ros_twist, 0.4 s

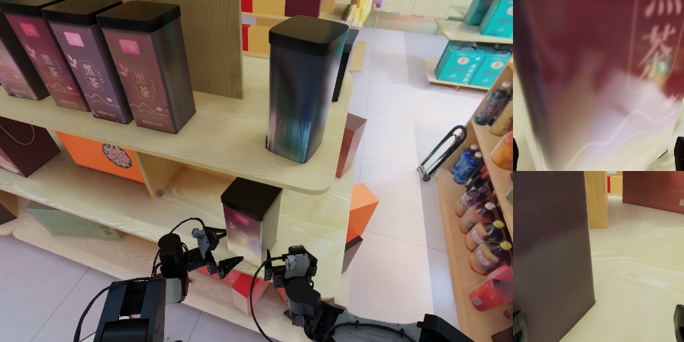R 267 -63 70, 98 13 -13, 13 -99 -2, 97. L 299 93 58, 42 -90 -8, -91 -42 3, 98. Camera -121 29 794, 70 -1 -71, -1 -100 0

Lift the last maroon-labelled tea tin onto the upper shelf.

right_twist: {linear: {x: 0.019, y: 0.032, z: -0.008}, angular: {x: 0.09, y: -0.04, z: 0.84}}
right_gripper: {position: 0.098}
left_twist: {linear: {x: -0.004, y: 0.004, z: 0.014}, angular: {x: -0.01, y: -0.02, z: 0.29}}
left_gripper: {position: 0.098}
